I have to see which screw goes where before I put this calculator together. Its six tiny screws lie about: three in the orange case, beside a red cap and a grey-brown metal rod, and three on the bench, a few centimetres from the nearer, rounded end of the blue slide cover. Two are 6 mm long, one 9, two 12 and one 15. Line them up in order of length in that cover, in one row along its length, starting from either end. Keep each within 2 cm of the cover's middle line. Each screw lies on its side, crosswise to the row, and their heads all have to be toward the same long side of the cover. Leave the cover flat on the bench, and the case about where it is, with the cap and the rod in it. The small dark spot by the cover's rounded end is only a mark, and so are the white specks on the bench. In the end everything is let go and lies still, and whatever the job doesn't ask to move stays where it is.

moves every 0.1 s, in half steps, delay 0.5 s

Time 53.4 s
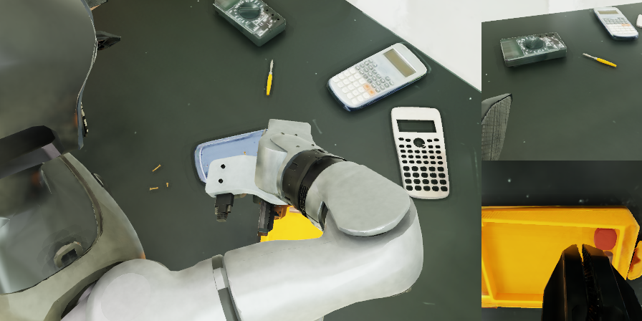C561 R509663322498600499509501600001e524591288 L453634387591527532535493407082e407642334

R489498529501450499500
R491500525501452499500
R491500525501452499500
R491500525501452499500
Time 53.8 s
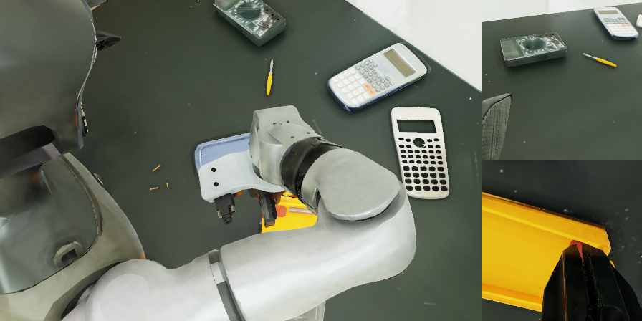C561 R507663325499600498480502598001e523592291 L453634387591527532536493407082e407642334

R492500527501450499500
R492498527501452499500
R491500528501452499500
R491500528501452499500
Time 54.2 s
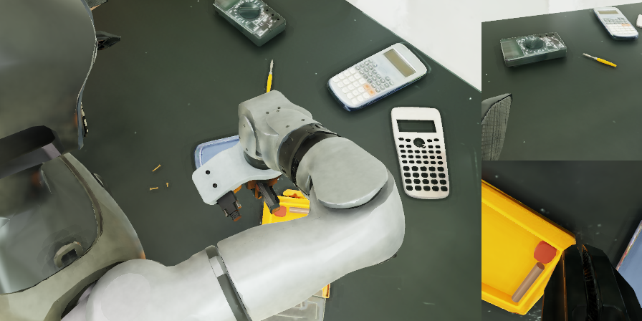C561 R504663329499600498452501588001e521593294 L453634387591527532536493407082e407642334

R492500527501452499500e482518525
R493500525501454499500e482518525
R492502527501454499500
R493504525500454500500
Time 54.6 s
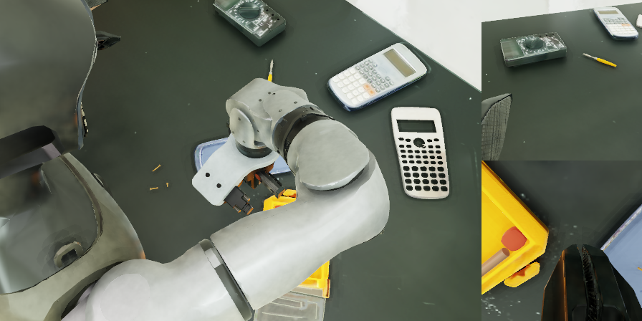C561 R502663333499600498428501570001e519594299 L453634387591527532536493407082e407642334

R495506524500454500500
R498504524501454499500
R498506524500454497500
R498508524500454497500
